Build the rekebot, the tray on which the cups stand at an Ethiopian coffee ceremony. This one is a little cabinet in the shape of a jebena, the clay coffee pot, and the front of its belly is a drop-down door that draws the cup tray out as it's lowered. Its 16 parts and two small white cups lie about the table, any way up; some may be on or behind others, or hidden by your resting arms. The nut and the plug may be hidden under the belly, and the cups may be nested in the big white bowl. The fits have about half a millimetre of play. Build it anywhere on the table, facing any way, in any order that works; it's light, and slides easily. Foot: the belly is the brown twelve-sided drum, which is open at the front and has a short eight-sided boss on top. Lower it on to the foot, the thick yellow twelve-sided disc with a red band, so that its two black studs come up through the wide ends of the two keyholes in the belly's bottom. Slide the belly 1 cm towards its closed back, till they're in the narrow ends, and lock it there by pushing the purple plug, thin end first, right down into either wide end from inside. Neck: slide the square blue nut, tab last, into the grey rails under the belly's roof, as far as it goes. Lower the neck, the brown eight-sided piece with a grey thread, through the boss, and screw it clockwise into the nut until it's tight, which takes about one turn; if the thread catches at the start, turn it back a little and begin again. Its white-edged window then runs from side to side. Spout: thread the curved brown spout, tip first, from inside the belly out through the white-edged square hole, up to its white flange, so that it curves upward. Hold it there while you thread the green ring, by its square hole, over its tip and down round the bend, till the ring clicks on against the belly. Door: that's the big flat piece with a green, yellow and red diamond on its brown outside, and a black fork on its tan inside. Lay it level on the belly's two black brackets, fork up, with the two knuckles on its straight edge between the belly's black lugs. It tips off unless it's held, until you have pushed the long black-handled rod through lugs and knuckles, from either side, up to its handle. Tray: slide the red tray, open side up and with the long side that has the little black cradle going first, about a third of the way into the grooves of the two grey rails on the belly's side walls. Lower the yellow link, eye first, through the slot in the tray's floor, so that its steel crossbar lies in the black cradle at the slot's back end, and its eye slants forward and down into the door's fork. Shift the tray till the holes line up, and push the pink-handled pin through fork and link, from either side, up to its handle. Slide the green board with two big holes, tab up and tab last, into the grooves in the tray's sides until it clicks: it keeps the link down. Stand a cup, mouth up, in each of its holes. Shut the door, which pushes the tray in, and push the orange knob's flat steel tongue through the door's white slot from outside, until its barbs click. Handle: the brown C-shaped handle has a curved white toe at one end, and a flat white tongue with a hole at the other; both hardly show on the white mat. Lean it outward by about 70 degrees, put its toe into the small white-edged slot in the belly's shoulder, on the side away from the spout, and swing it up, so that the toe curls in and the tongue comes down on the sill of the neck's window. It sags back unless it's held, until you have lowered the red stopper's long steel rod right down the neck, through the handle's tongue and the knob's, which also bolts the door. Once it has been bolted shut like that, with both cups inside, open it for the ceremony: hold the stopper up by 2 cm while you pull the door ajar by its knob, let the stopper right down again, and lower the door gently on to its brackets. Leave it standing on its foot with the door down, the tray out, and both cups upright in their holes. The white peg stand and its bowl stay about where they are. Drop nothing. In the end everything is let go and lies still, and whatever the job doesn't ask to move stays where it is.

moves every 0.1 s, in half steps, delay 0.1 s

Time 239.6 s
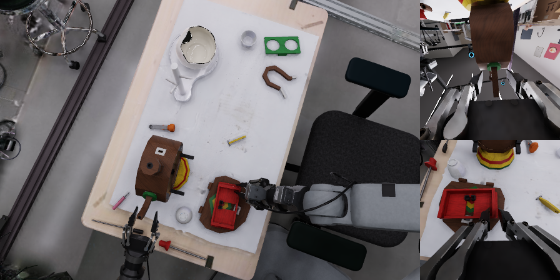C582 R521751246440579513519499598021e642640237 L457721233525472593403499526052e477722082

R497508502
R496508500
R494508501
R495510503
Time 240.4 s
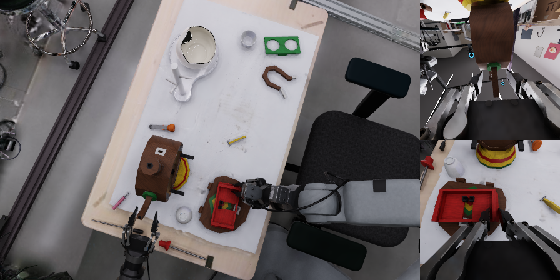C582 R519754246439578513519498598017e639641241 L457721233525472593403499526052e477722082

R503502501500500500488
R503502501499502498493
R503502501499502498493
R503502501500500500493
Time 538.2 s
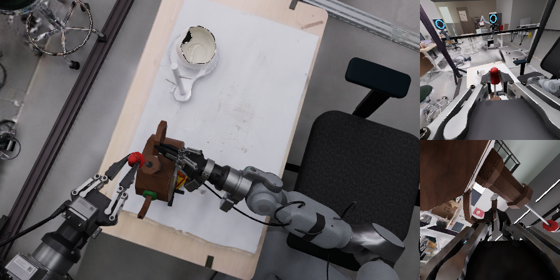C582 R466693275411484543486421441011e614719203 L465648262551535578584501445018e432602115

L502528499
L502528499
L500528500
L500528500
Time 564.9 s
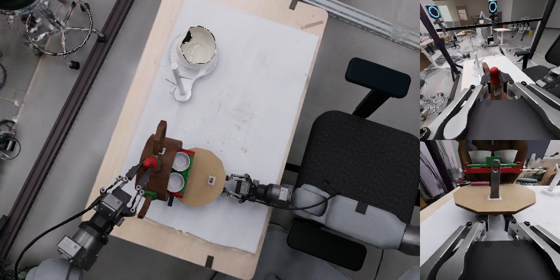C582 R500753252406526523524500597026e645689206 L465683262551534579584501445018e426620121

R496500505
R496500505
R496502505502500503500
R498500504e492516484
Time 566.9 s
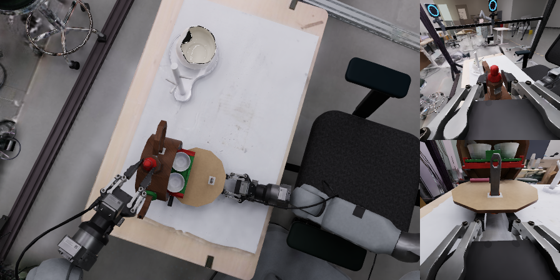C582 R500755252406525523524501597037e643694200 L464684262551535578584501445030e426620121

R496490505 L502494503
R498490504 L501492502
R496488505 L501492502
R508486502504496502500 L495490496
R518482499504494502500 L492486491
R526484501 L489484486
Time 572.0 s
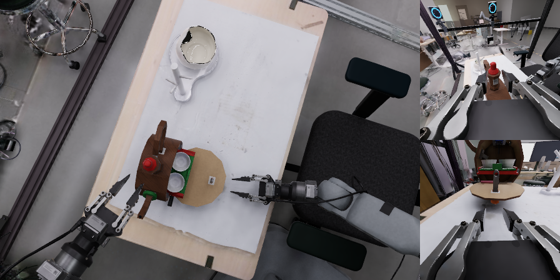C582 R517750248404524511512500599039e651680199 L458679252551535578583501445032e425618110

hold
hold
hold
hold
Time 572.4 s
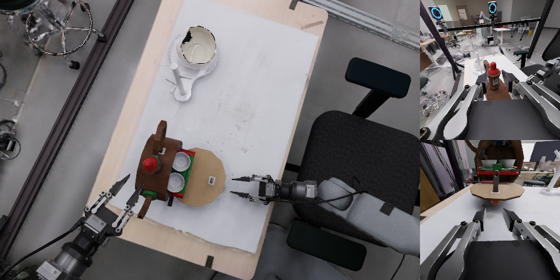C582 R517750248404524511512500599039e651680199 L458679252551535578584501445032e425618110

hold
hold
hold
hold
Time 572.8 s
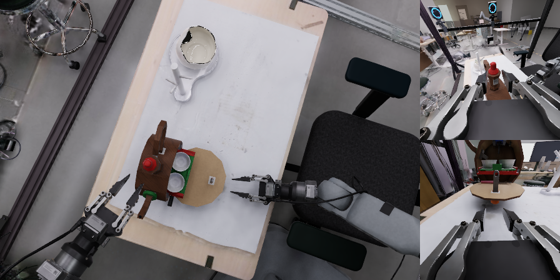C582 R517750248404524511512500599039e651680199 L458679252551535578584501445032e425618110

done
